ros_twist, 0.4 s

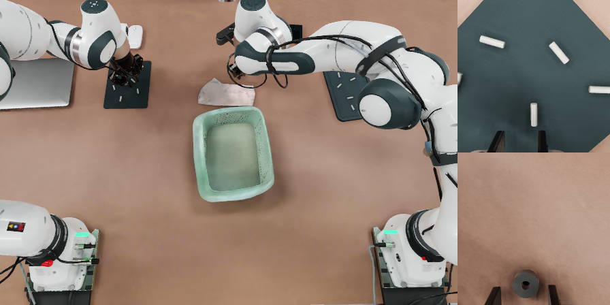R 601 -36 19, 5 5 -100, 62 -78 -1, 42. L 560 370 32, -1 0 -100, 71 -70 -1, 30. Camera -94 18 1035, 35 0 -94, -1 -100 -1

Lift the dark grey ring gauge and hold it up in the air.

right_twist: {linear: {x: -0.001, y: 0.000, z: -0.001}, angular: {x: 0.00, y: 0.00, z: 0.00}}
right_gripper: {position: 0.042}
left_twist: {linear: {x: 0.000, y: 0.000, z: -0.020}, angular: {x: 0.00, y: 0.00, z: 0.00}}
left_gripper: {position: 0.030}
